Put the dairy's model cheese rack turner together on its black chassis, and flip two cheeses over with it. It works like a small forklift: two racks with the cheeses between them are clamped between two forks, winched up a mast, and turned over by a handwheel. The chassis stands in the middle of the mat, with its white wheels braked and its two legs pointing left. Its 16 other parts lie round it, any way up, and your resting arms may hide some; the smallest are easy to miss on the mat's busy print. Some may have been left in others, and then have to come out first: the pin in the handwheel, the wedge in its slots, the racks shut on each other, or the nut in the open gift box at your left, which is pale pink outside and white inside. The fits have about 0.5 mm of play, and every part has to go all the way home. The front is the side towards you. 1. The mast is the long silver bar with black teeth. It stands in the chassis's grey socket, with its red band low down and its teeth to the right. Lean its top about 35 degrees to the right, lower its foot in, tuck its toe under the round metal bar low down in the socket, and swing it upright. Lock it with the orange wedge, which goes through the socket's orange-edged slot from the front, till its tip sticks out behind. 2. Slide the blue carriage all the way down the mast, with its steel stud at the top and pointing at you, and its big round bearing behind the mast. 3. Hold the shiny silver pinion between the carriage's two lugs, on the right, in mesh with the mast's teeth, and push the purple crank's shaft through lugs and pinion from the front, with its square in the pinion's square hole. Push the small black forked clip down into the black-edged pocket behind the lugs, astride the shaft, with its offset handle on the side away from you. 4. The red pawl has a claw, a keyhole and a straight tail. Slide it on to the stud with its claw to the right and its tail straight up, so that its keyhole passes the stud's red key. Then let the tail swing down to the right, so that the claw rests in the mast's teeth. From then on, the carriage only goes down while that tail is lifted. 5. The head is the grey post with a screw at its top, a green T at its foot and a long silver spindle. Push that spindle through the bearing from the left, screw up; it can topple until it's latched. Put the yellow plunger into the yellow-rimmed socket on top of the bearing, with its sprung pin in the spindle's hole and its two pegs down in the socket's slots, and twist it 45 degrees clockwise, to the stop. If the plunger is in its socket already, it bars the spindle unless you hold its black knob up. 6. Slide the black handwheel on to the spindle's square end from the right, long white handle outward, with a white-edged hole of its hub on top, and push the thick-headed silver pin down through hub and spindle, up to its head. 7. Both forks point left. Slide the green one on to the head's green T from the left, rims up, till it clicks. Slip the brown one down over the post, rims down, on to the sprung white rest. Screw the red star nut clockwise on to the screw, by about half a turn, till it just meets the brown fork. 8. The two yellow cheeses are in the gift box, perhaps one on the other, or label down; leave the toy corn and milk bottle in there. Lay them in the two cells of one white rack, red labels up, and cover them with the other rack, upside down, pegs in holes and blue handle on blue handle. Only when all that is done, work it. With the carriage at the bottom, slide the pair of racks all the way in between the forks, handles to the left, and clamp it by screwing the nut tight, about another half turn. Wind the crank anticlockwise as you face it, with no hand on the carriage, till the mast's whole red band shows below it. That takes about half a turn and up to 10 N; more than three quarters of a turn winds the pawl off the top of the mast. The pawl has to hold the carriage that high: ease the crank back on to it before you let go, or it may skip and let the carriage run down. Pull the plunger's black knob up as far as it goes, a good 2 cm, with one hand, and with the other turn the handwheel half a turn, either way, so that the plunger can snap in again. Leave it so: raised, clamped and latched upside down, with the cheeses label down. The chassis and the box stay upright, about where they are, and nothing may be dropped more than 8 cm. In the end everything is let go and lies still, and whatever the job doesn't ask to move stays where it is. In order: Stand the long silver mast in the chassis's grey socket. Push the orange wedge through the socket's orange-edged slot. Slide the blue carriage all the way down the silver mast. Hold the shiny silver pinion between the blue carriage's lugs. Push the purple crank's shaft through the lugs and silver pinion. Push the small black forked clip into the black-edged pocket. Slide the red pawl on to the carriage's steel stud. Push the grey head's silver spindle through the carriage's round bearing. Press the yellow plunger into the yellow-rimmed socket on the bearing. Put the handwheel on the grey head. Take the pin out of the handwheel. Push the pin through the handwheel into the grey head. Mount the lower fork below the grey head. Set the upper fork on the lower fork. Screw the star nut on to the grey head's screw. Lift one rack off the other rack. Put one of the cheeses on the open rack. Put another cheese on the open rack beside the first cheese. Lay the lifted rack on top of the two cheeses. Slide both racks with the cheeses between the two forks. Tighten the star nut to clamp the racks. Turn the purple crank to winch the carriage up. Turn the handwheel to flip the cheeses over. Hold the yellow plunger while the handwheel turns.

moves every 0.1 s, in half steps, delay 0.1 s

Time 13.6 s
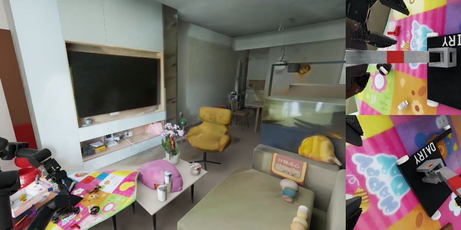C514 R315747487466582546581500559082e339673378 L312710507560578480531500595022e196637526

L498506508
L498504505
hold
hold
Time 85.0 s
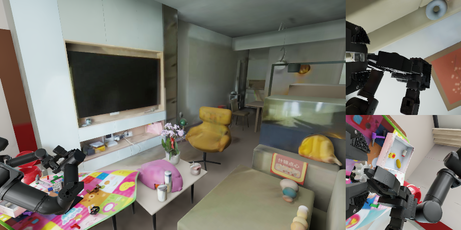C514 R288666516420555525509470595037e366653422 L290665515576486437464410477014e182659512

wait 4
L500498500500500500515
L500498500500500500515
L498500501502500499513
L499502498500500500506
hold
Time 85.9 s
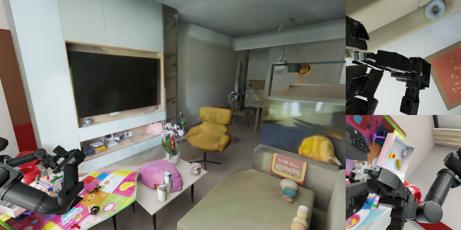C514 R288666516420555525509470595037e366654422 L290665515576486437463410476027e182659512

hold
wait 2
L481504515
L467506528
L477506524
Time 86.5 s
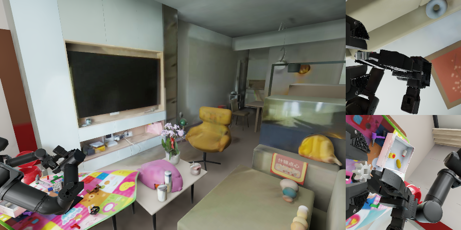C514 R288666516420555525509470595037e366654422 L287666517576485437464410477027e180658513

L476474523
L467444530
L475454525
L494482510
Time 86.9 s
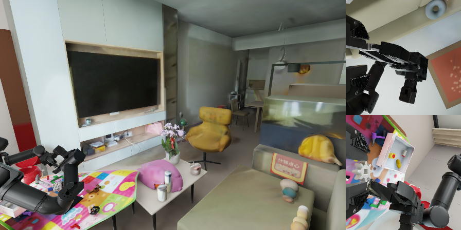C514 R288666516420555525509470595037e366654421 L282659522576486437464410476027e178655514

hold
hold
R504502500509506500490 L474506510503498501507
R507504501517512497490 L447514521505494504507
R510508494517514497490 L435520528504490507505
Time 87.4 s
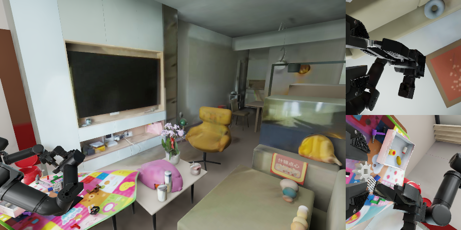C514 R289666516422554532513464592037e367653417 L277660524577488438465410474031e173653513

R509506492521518497490 L439524518508484509500
R514508492526522497490 L441530510511478512500
R512508489526522497490 L454532496512474516500
R512510489526522497490 L469534486513472518500
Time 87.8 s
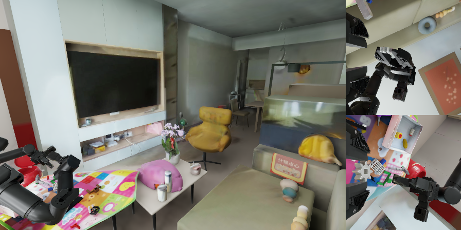C514 R292666517430547554526447581037e368651404 L266666526587500450479409463033e158649506

R512516489527518494490 L472532479513472518500
R514522488525516491490 L472534479513470518500
R515534487523510484490 L473538476513470518500
R516542484523504480490 L473544472514472520500
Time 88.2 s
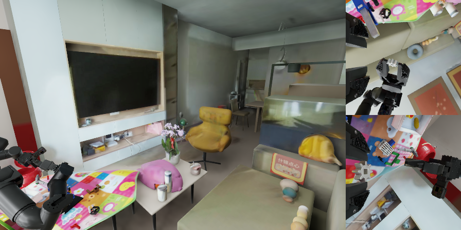C514 R296669516441539571530429564037e369647392 L261672524595515472500413451033e142637496

R520552486522502478490e497486467 L475554468512472521500
R521560488521498477490e494492473 L479560466512472521500
R521564488522494478490 L477568460510472522500
R523568487520490479490 L475572459508472523500
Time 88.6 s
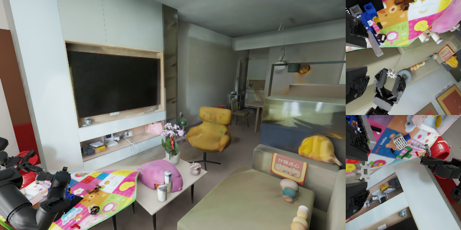C514 R300678514446533577515413548037e368645387 L257682520595530496523421443033e134614492

R523574487518486478490 L475568464509472520500
R525572491519484477490 L479562466511472519500
R524570493522482485490 L480560465511470519500
R524572493522480490490 L481558467512470516500
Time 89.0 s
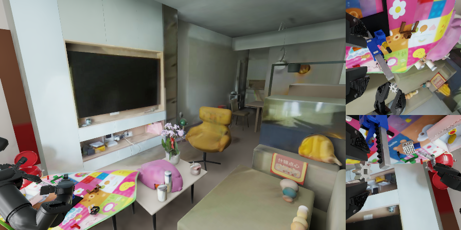C514 R303691512441528575497406533037e367648387 L252695515587544521547432443033e134611492

R525578495521480497490 L483556466511472515500
R523576496521478504490 L486556467512470516500
R521552500509488504490 L494532478505482509500
R522550502507488505490 L496530477504484507500
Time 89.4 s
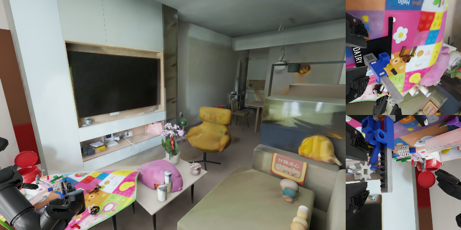C514 R307704511431518570493402519037e363658394 L249705510577550539564442449033e132625486

R514558497518478508490 L487542482513474515500
R515552498508488507490 L493534479505482509500
R516546505508490507490 L493534479505484509500
R509556500517480509490 L486546483513474515500
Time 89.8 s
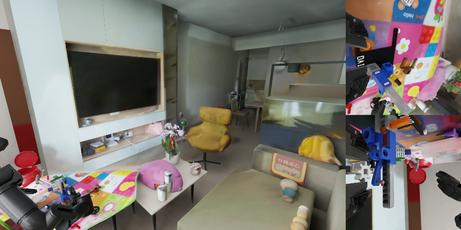C514 R308713510421506562497400506037e359664406 L247712508565553555576453455033e132640477

R491560505511484507490 L487558468512470516500
R482546513507490505490 L487556468512470516500
R485526506504494502490 L486556467513470518500e538586393
R498512504 L486556464514470517500e548578390
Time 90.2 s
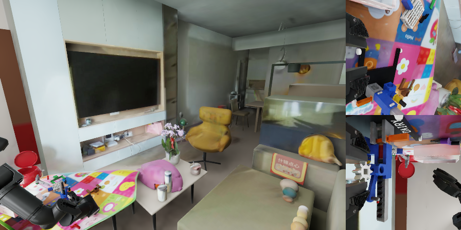C514 R305722511416498554501400498037e355669417 L244723503544553572590468469033e138657460

R507502501 L485556465513468518500
L486556464513470518500
R501502497 L489550465512472516500
R501502497 L489544469510476513500
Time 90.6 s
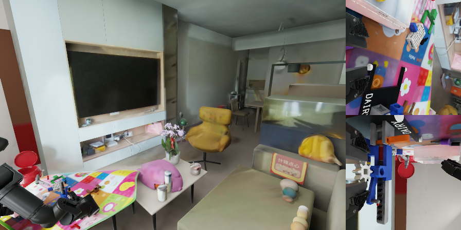C514 R305722511416498554501400498037e354669419 L240734497519549585598483488033e149670442

L493534476509482511500
L497520486504490507500e532510454
L499516489503492505500e527504455
L492518491506490506500
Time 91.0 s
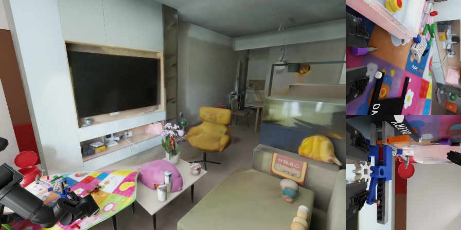C514 R305722511416498554501400499037e354669419 L239739493509546588599489496033e158674433

L493518488503490505500
L495514491503492505500
L497510495504494502500e525500467
L498510497504494502500e526498465
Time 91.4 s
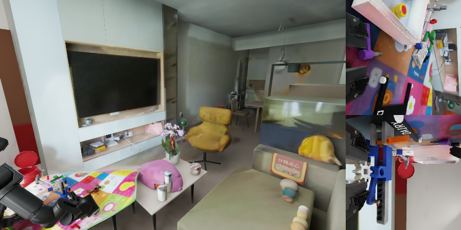C514 R305722511416499554501400499037e354669418 L239741492502543590600492501033e163676428

Re497502499 L495508496e511502491
L496506498501496502500
Re498502501 Le505506509
Re498502501 Le500506516
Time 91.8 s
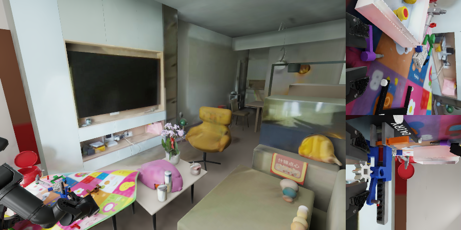C514 R306722511416499554501400499037e354669418 L238743491499543590600494504033e165676426

L501502497501498502500
Re498500501 Le503508514
L502504496503498501500
hold
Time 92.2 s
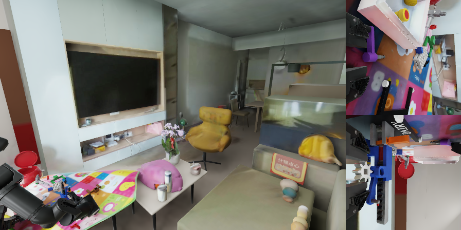C514 R305722511416499554501400499037e354669418 L237743490497542591600495506033e166677428

hold
hold
hold
L500510509496498500500
L499522519492498498500
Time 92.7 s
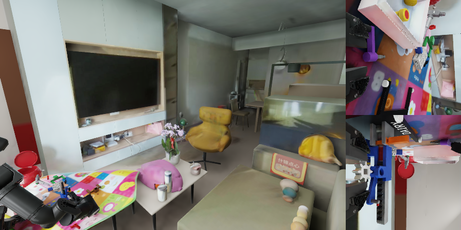C514 R305722511416499554501400499037e354669418 L237745490496543590600495506033e167678428

L498522533
L497520543e510502494
L498512529501500502467e509500488
L492506507499498503467
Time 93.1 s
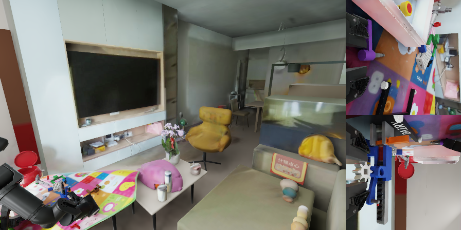C514 R305722511416499554501400499037e354669418 L238748497497544590600494507024e168679429

L496504498498500501476
L496502498498500501481
L496502498500500500481
L496502498500500500481
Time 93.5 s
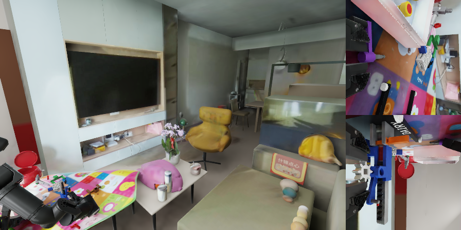C514 R305722511416499554501400499037e354669418 L237748497497545589600494507019e168679428

L501484506
L505464513
L508450518
L507452517e490488483
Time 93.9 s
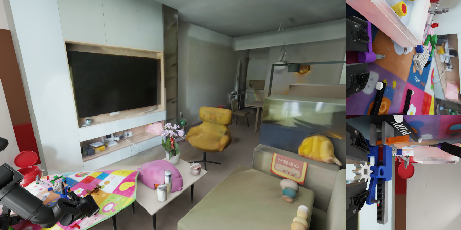C514 R305722511416499554501400499037e354669418 L238743499497545589600495506019e166678428

L503472510e497490479
L499490503
hold
L502496503
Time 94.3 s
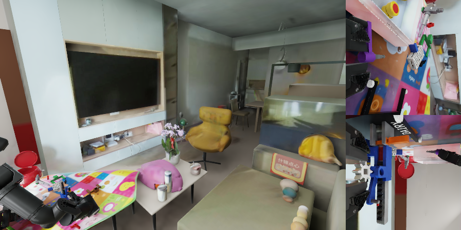C514 R305722511416499554501400499037e354669418 L238740500496545589600495507020e165677426

L503496501
L503496501
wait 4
L508496498502504515490
L515494498503506533490
L521490500503506537490
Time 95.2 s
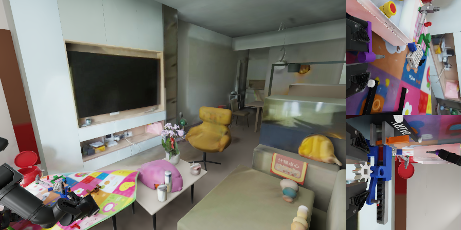C514 R305722511416499554501400499037e354669418 L240739499493544590600507504020e167677426

L522488502504508535490e537508479
L521490500504508535490e538504474
L516494496503506537490
L517494497503506537490
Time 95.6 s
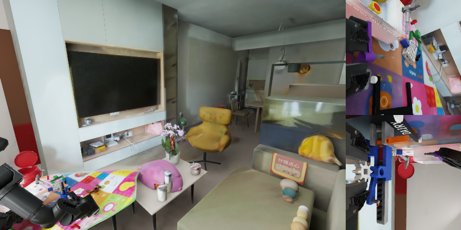C514 R305722511416499554501400499037e354669418 L244737499487539591594533499020e174679423

L520492498505508536490
L520490498505508536490
Re500500500 L513494499503504521490e524506498
L514494501503504521490e528506496
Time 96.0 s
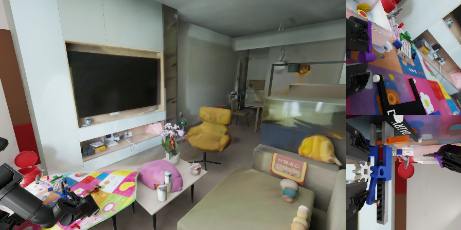C514 R305722511416499554501400499037e354669418 L247735498484533593584554496020e180681423

Re500500500 L506498499501504518490e516506507
L513494499502506520490
Re500500500 L507496501503504514490e510508513
L513494499504506519490
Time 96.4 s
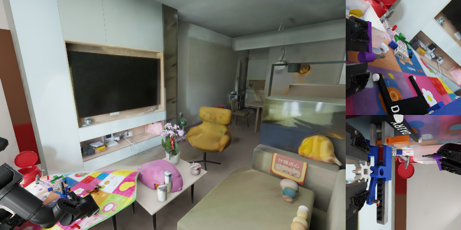C514 R305722511416499554501400499037e354669418 L249735498482530594576564494020e183683424

L520494498505516525490
L529490498507524524490
L530490497507530521490e484500509
L530488497509534516490e475498512
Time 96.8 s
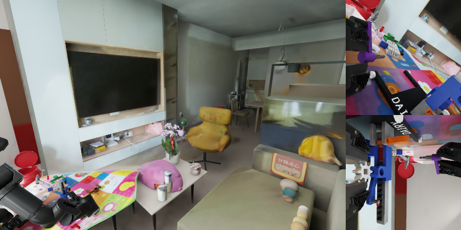C514 R305722511416499554501400499037e354669418 L255733498493523597563577486020e183684428

L528488493508534514490
L528490493507536517490
L530486497508536514490
L530486497509534511490
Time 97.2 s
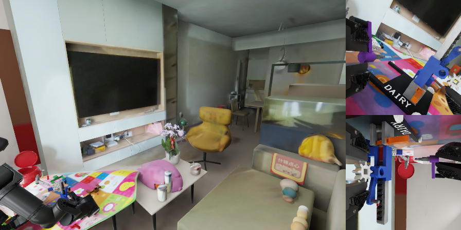C514 R305722511416499554501400499037e354669418 L261731496516520597549583475020e177684433

L532486496504532500490
L532486496500528491490
L532486496496524481490
L534486495494520473490
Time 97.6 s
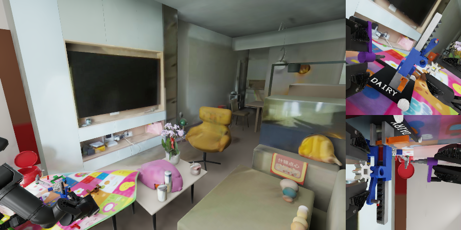C514 R305722511416499554501400499037e354669418 L268728495536518591548580465020e170683442

L532488496490520471490
L530488497489520469490
L529488498490516471490
L529492498489512472490
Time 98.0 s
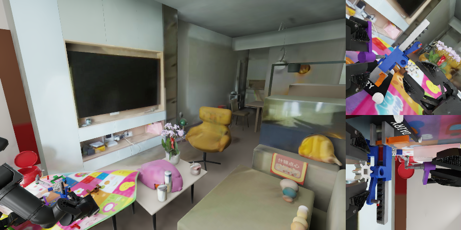C514 R305722511416499554501400499037e354669418 L275726493552514584559565452020e165682448

L524494498485500474490
L521494500483490475490
L522492499479484475490
L519496496478480478490
